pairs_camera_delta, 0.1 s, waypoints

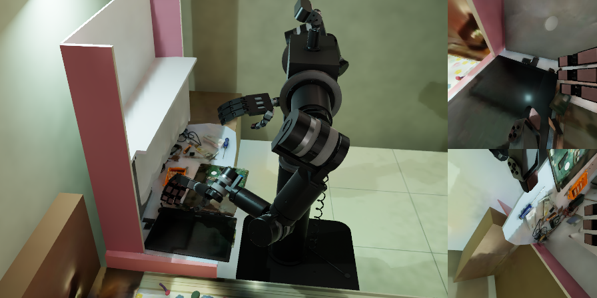R 121 -139 2299, -40 91 -13, -88 -34 33, 117, tips -36 85 166, 68 209 226, 63 236 201, 63 256 169. L -174 267 1913, 23 57 79, 95 4 -31, 88, tips -28 -96 159, 8 -186 191, -3 -212 168, -3 -230 138. Camera 1361, 0 -83 -56

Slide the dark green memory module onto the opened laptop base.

R: position x=-1 y=+0 z=-1 rotation rx=+0.1 ry=-0.1 rz=+0.0 grip=-1 thumb thumb_x=+1 thumb_y=+1 thumb_z=-1 index index_x=+0 index_y=+0 index_z=+0 middle middle_x=+0 middle_y=+0 middle_z=+0 ring ring_x=+0 ring_y=+0 ring_z=+0 | L: position x=-1 y=+1 z=+0 rotation rx=+0.0 ry=-0.5 rz=-0.3 grip=-1 thumb thumb_x=+1 thumb_y=-1 thumb_z=-1 index index_x=-1 index_y=+0 index_z=+0 middle middle_x=+0 middle_y=+0 middle_z=+0 ring ring_x=+0 ring_y=+0 ring_z=+0
